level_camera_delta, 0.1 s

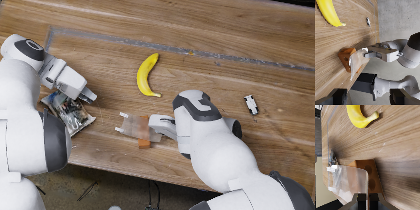R 10 1213 295, -72 67 18, 65 74 -17, 3. L -200 1124 375, 81 34 -47, 29 -94 -17, 50. Camera 1285, 0 95 30, 100 0 0

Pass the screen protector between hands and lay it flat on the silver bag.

R502495498500500500497 L500500500500500500500
